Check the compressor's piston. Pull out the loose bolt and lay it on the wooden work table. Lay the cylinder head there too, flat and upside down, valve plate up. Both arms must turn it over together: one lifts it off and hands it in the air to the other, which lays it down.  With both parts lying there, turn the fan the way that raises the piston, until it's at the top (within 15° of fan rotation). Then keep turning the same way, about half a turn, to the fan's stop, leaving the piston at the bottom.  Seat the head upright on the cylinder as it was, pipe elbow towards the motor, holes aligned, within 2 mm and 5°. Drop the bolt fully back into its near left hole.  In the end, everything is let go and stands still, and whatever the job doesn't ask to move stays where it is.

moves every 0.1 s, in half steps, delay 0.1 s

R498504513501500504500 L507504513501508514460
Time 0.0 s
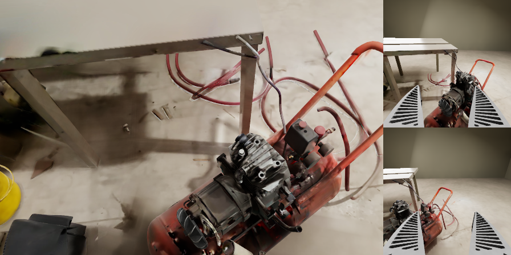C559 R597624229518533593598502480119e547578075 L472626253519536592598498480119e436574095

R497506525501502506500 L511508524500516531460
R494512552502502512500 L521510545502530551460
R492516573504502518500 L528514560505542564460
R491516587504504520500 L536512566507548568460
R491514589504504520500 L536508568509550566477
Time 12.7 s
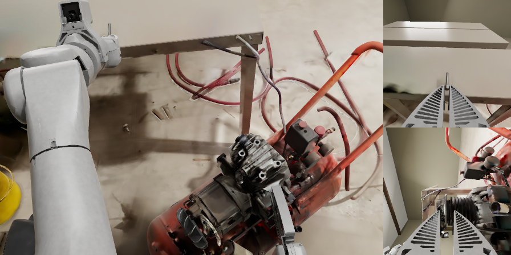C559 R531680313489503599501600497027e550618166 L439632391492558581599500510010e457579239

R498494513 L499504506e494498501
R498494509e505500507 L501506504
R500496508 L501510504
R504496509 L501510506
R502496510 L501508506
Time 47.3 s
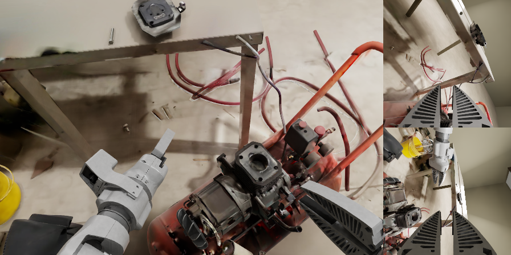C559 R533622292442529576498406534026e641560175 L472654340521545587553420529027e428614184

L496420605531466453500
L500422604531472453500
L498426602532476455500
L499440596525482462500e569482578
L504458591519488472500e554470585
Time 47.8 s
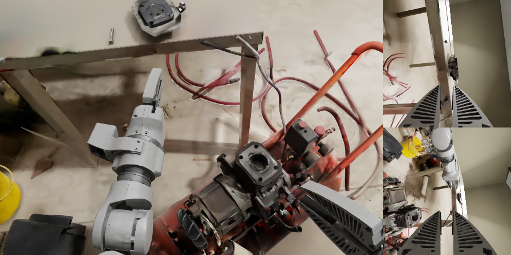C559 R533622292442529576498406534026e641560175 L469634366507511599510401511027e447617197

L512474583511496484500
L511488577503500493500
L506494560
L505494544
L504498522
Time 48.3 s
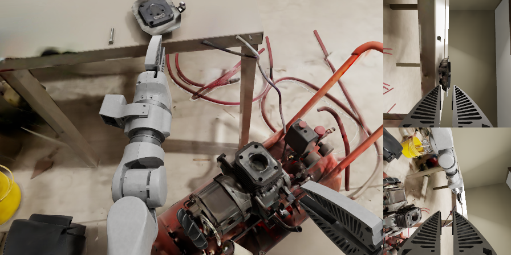C559 R533622292442529576498406534026e641560175 L469630384504504600499400504027e453608215

L504500507
L504504501
L506504499
L506504499
L506506499
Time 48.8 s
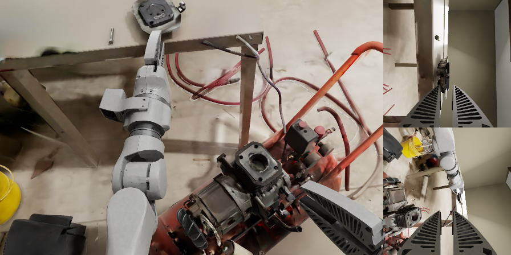C559 R533622292442529576498406534026e641560175 L469628386503504600499400504027e453606218

L504508499
L502504500
hold
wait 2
L501500504
L500502508
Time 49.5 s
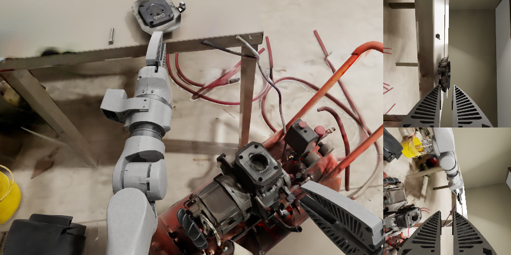C559 R533622292442529576498406534026e641560175 L470629386504504600499400504027e453605219

L501498516
L502496520
L502494518
L501496514
L503496514
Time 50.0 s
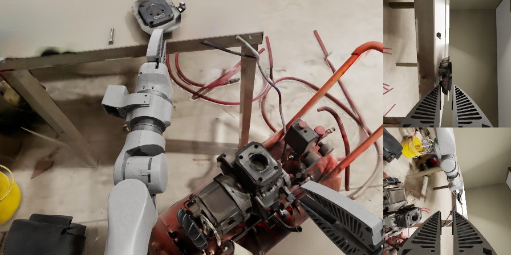C559 R533622292442529576498406534026e641560175 L470630390504505600499400505027e453601223

L505496513
L504494511
L502494510
L502496510
L504496509
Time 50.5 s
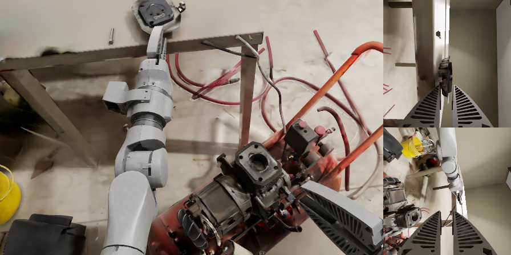C559 R533622292442529576498406534026e641560175 L470631392504505600499400505027e453596227

L504494507
L503494505
L504496501
L504496501502500502474
L504500499502500502474
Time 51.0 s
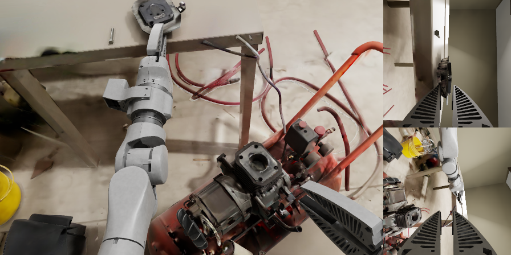C559 R533622292442529576498406534026e641560175 L470630393504504600499400504017e453594229

L500498500500500500493
hold
hold
hold
hold
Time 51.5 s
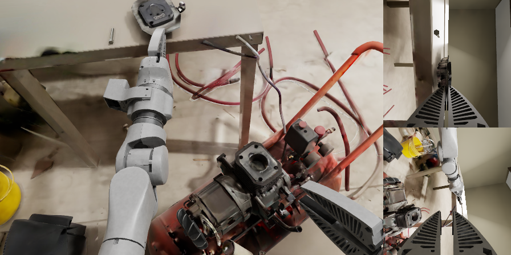C559 R533622292442529576498406534026e641560175 L470630393504504600499400504004e453594229

hold
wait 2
L502496502
L502494502
L500486500
L500480498
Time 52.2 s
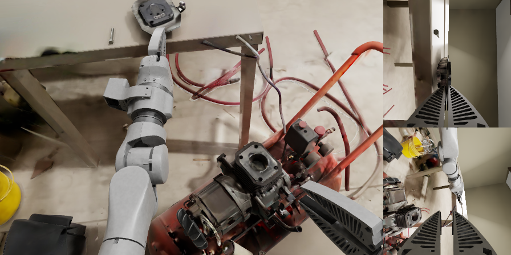C559 R533622292442529576498406534026e641560175 L470629393504504600499400505004e453595228

L500470490
L500462482
L500462457
L498466439
L496480450
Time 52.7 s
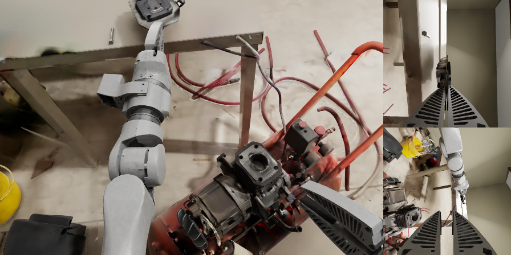C559 R533622292442529576498406534026e641560175 L471621388504505600499400505004e453605219

L504490448
L510488439498502498497
L512488447
L522494447498506498497
L535502440496508499497
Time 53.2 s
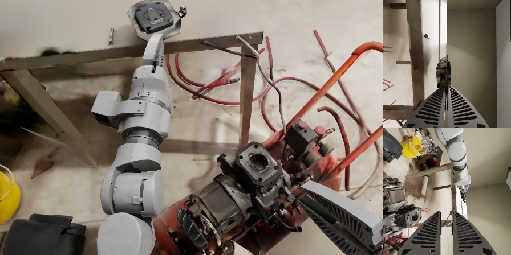C559 R533622292442529576498406534026e641560175 L473618373506507600498400507004e454616203

L538502435496508499497
L540504435496508499497
L540504435496508499497
L540506437493508497497
L526504458496504499497e513512463
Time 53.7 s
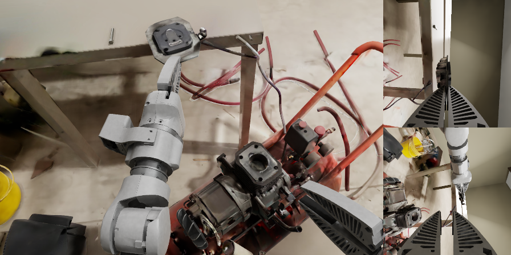C559 R533622292442529576498406534026e641560175 L483620357514512598498401513004e454621190

L526502458498504498497e513512463
L532502447496506499497
L539504437494508499497
L526500458498506498497
L524500458498506498497
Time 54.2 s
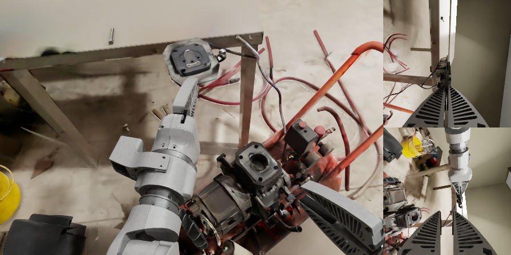C559 R533622292442529576498406534026e641560175 L490621347518516597498401517004e456624181

L534502446496506499497
L543504438495508497497
L524502458496506499497
R500500502 L524502458496506499497
R498500502 L535500448496506499497
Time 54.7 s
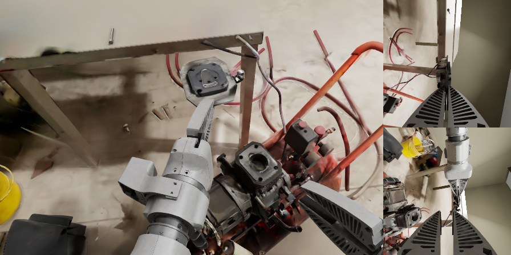C559 R533622292442529576498406534026e641560175 L498622334524521595498403522004e456625171

R499500504500502500500 L543504438496508499497e488500460
R499500504 L522502459e483500475
R496500503 L515504460496504499497
R495500505500502500500 L526502448494504499497
R495502507 L539502439493506497497
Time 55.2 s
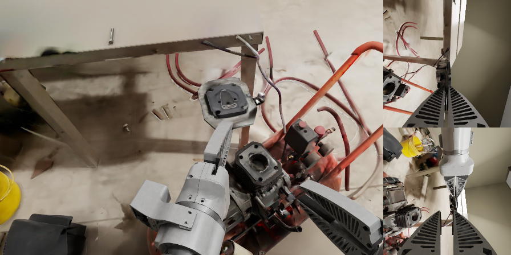C559 R533622293443529577499406534026e641561177 L508624321530525592498404527004e455625164

R495502505502502500500 L519502462
R497502505 L517502462498504498497e487498476
R497502505500504498500 L524500455496506499497e485496474
R497500507 L524502456496504501497
R495500503 L518500466498502500497
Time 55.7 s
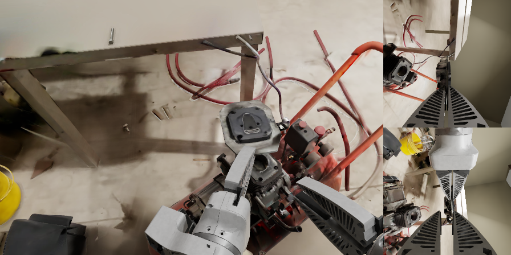C559 R532622294445529578498406534026e640561178 L515625310535529589498405531004e455625157

R496502503 L511502473498502498497
R498504502 L508500478
R501504504 L511498482500502500497
R503502504 L506498487e489498496
R501500504 L502496489500500500497
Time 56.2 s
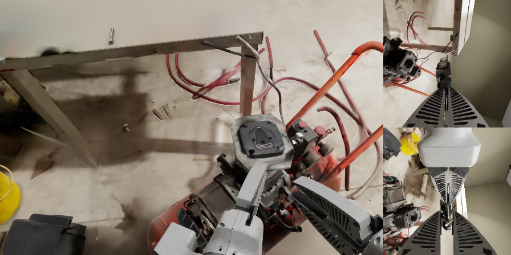C559 R531623294445529578498406534026e639561179 L519626304537530588498406533004e455624153

L502496491
L503496493500500498497
R502502502500502500500 L503496493
R500502502 L503494493500500500497
L503496493
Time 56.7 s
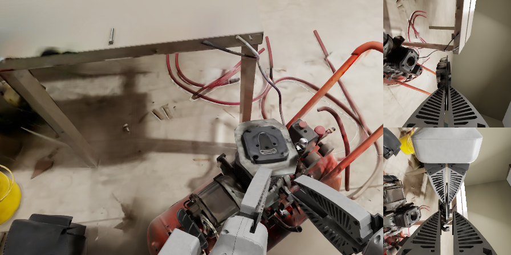C559 R531623295446530579498406534026e639562180 L520626301538531587498406534004e454624152

L498496498
L496494501
L495492503
L494494501
L496496501
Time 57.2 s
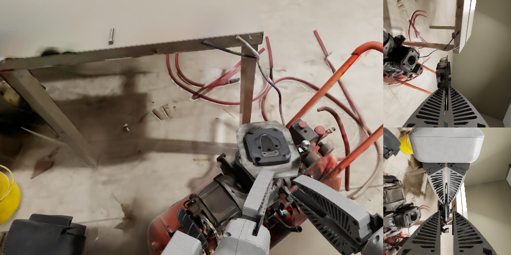C559 R531623295446529579499406534026e639562180 L521626301538532587499406535004e454624151

L498496502
L498498502
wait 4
R497502505
R494504509
R489508518502498498500
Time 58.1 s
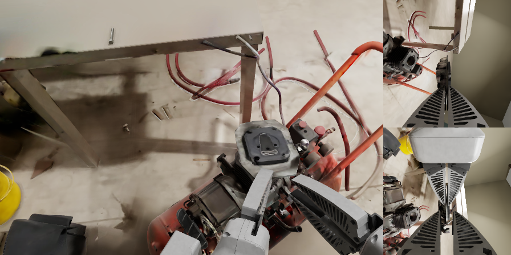C559 R530623295445529579499406534026e638562181 L520626301537531587498406534004e454624151

R488510523
R489508514
R489508508500496500500
R490506510
R490504510
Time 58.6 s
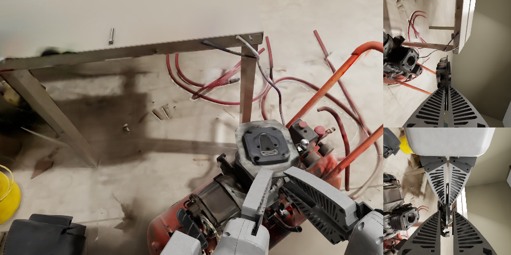C559 R528625300445529578497406533026e636563185 L520626301537531587499406534004e454624151

R491506508
R495506505
R493504505500498498500
R493504507
R493504507
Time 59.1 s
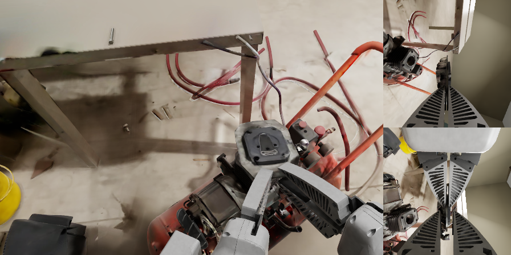C559 R527625301444529578497406533026e635564187 L520626301537531587499406534004e454624151

R496504503
R498504498
R500504498498498500473
R500504498498498500473
R502502500500500500492
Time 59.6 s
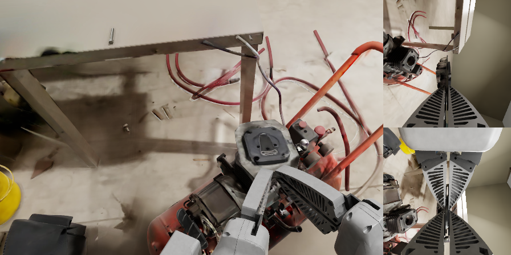C559 R526626302444529577496406533006e635564188 L520626301537531587498406534004e454624151

hold
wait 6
L500500500500502500525
L500500500500502500525
L500502498498500500517
R496498501 L502504498
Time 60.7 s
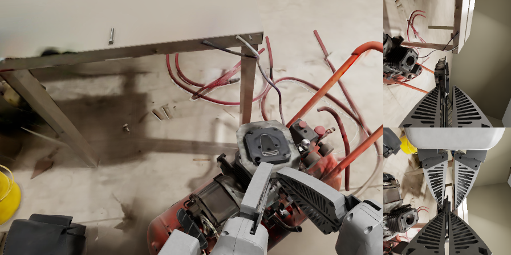C559 R526626302444530577496406533004e635564188 L520625301538531587499406534026e453624151

hold
R498498500
R498496500
L493498485
L488492472
